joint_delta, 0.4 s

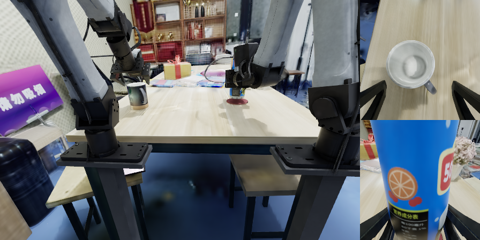R joints 28 106 28 67 33 6, 406 -134 100, 98 -9 -17, -9 -100 1, 62. L joints 5 69 44 -27 1 0, 318 275 118, 60 4 -80, 8 -100 1, 97. Camera -314 14 231, 91 13 -40, 12 -99 -6

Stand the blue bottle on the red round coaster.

R499499499492506509459 L512483496503496496501
